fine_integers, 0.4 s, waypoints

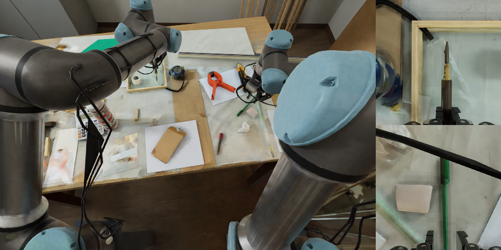R 591 -267 30, 0 0 -100, 67 75 0, 30. L 767 185 37, 0 0 -100, -18 98 0, 12. Camera 65 -13 766, 46 3 -89, 4 -100 -2
59069,-26694,3023,11168,29325,12,2982,76734,18462,3745,-2878,31247,24,1216

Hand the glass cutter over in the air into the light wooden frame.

58982,-26592,2198,11071,29372,9,2996,76666,18463,3064,-2877,31255,22,0
